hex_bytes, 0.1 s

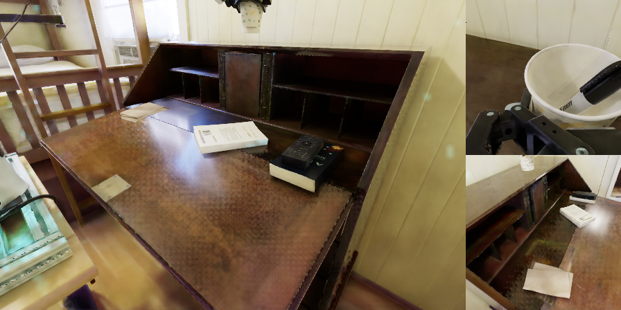R 67 -67 909, 31 42 85, 94 0 -34, 79. Camera 292, 0 48 88, 100 1 0

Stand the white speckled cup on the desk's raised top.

7BD806825800800800101
